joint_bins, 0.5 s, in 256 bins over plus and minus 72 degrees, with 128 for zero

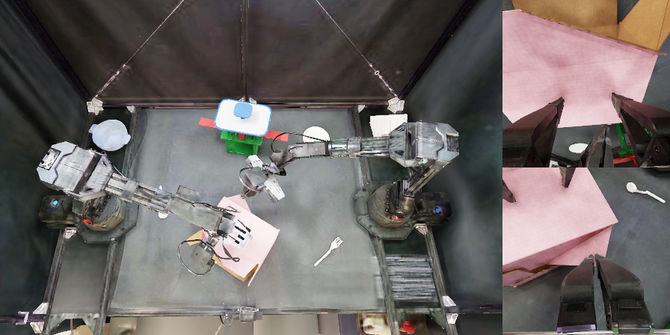R joints -14 4 25 59 36 -95, 10 9 136, -35 66 -67, 82 56 13, 0. L joints -17 13 0 11 76 103, -91 46 152, 15 -10 -98, 57 82 0, 58. Camera -308 4 1033, 42 -2 -91, -2 -100 1

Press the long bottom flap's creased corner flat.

123 142 132 174 135 84 0 128 128 128 128 128 128 202
